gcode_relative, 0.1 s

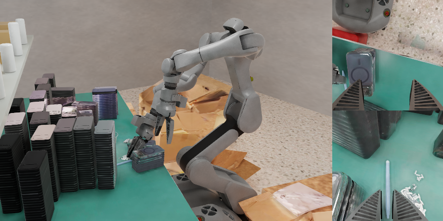R 641 141 31, 57 15 -81, 25 -97 0, 21. L 521 295 183, 17 4 -99, -22 98 0, 96. Camera 1012 1684 855, -32 -88 -34, -94 34 0

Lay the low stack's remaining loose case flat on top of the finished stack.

T1 G91 G1 X-6.6 Y-2.5 Z12.3 A0.0 B0.0 C0.0 S22.4
T2 G91 G1 X0.0 Y0.0 Z0.0 A0.0 B0.0 C0.0 S95.7
